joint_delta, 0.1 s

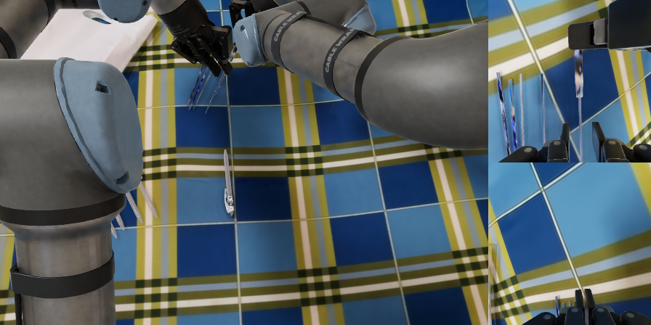R joints -70 -134 -79 -36 112 47, 772 -68 49, 19 46 -87, -34 -80 -50, 6. L joints -95 -136 -67 -78 62 20, 693 -23 57, -20 -46 -87, -35 -79 50, 25. Camera 2 -2 844, 51 -5 -86, -9 -100 1

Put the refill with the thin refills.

R500500500500500500494 L497496494511499496499
